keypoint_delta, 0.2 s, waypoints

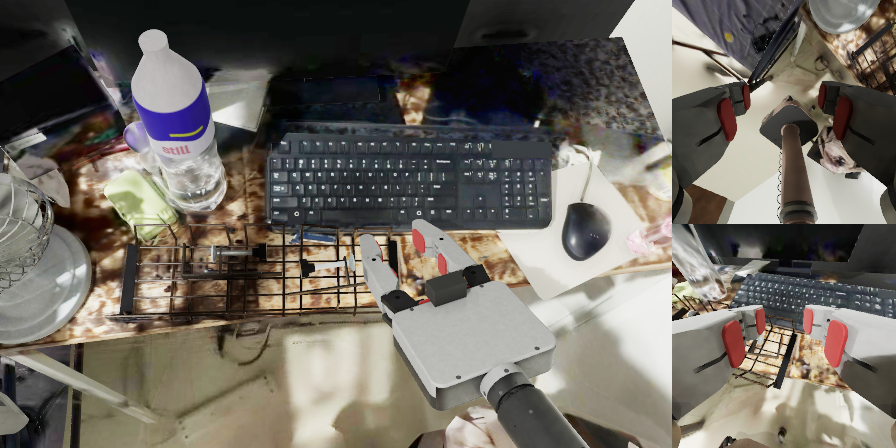R 127 707 305, -29 52 80, 95 4 32, 63. L -324 603 13, -2 100 0, 67 2 74, 106. Camera 795, 6 91 42, 100 -7 0

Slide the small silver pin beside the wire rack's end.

R510500502512500504488500496 L500500500501500501501500501
